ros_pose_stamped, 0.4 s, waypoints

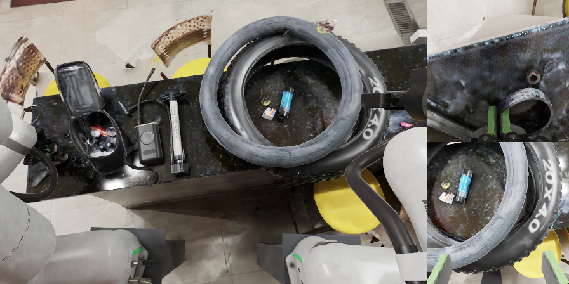R 350 -353 396, 46 -1 -89, 3 -100 2, 91. L 318 602 17, 0 1 -100, 100 -2 0, 8. Camera 65 -4 923, 32 3 -95, 3 -100 -2
right_pose: {position: {x: 0.3495, y: -0.3529, z: 0.3957}, orientation: {x: 0.971, y: 0.016, z: 0.238, w: 0.007}}
right_gripper: {position: 0.0908}
left_pose: {position: {x: 0.3176, y: 0.6025, z: 0.0173}, orientation: {x: -0.714, y: -0.700, z: -0.003, w: 0.001}}
left_gripper: {position: 0.0081}

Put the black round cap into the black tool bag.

left_pose: {position: {x: 0.3197, y: 0.5945, z: 0.0670}, orientation: {x: -0.702, y: -0.712, z: 0.003, w: 0.000}}
left_gripper: {position: 0.0002}
